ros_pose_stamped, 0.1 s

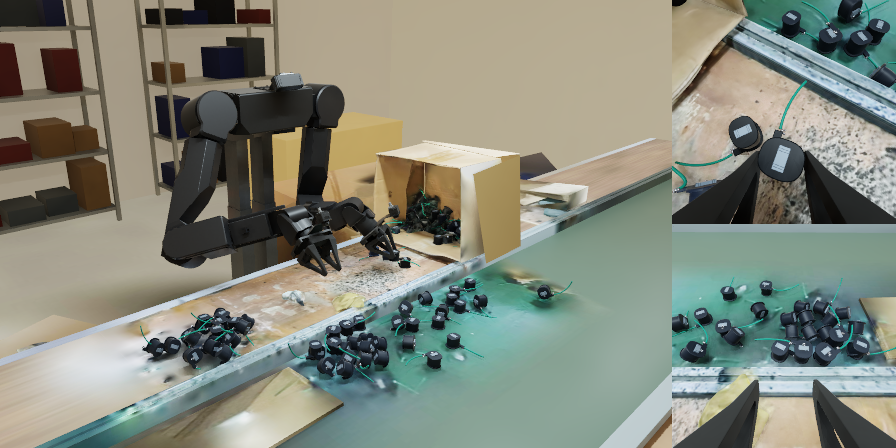R 466 -165 126, 85 0 -53, 0 -100 1, 42. L 386 140 57, 59 38 -71, 54 -84 0, 34. Camera 1408 -997 700, -70 63 -34, 67 74 0
right_pose: {position: {x: 0.4659, y: -0.1652, z: 0.1264}, orientation: {x: 0.876, y: 0.002, z: 0.483, w: 0.002}}
right_gripper: {position: 0.0416}
left_pose: {position: {x: 0.3863, y: 0.1403, z: 0.0571}, orientation: {x: -0.887, y: -0.263, z: -0.365, w: 0.108}}
left_gripper: {position: 0.0337}

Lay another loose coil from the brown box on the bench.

right_pose: {position: {x: 0.4659, y: -0.1652, z: 0.1262}, orientation: {x: 0.876, y: 0.002, z: 0.483, w: 0.002}}
right_gripper: {position: 0.0422}
left_pose: {position: {x: 0.3877, y: 0.1294, z: 0.0448}, orientation: {x: -0.890, y: -0.258, z: -0.364, w: 0.100}}
left_gripper: {position: 0.0000}
